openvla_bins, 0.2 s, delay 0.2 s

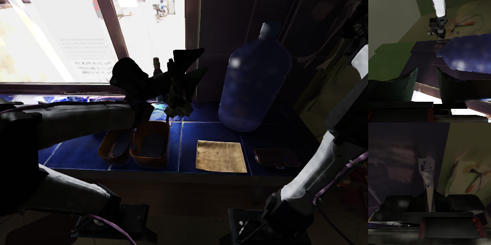R 587 -354 483, 36 -81 45, 91 21 -36, 18. L 50 -165 375, 95 -24 -21, 30 45 84, 55. Camera 555, -2 -70 -72

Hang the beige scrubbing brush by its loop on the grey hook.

128 125 132 128 128 128 0 128 128 128 128 128 128 161
